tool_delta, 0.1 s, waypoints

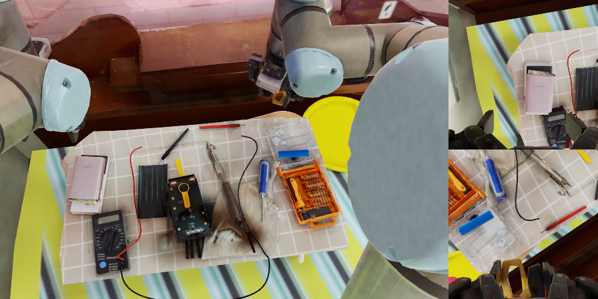R 129 730 458, -1 100 -1, -90 0 45, 54. L -302 663 317, -1 98 -20, 100 0 -4, 87. Camera 840, 2 91 41, 100 -3 0

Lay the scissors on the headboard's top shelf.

R419580521500501531460 L500500500500500500501
